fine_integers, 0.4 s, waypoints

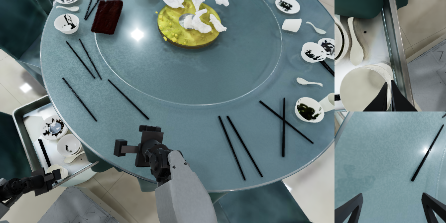R 527 -78 111, 16 56 -81, 80 40 44, 80. L 216 214 -223, 38 -10 -92, -56 -81 -14, 5. Camera 421 -213 737, 36 19 -91, 57 -82 5
52740,-7841,11071,-13808,-25174,-9014,8019,21573,21410,-22271,-29081,9522,-6218,518

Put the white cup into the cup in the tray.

52741,-7840,11071,-13809,-25173,-9009,8154,21580,21411,-21655,-29087,9513,-6240,1703
